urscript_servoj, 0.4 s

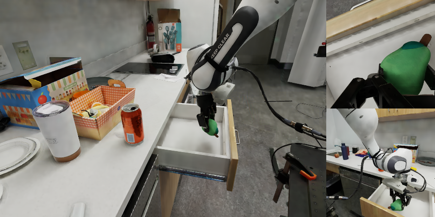R joints -2 28 -13 -120 -2 138 -9, 509 -163 122, -20 -8 -98, 4 99 -9, 60. Camera 307 501 571, 49 -74 -47, -84 -54 -4
servoj([-0.0397, 0.4945, -0.2268, -2.1026, -0.0407, 2.4105, -0.1595])
rq_move(81)

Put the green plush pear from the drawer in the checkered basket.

servoj([0.0100, 0.3790, -0.1912, -1.9799, -0.0177, 2.2503, -0.1791])
rq_move(196)
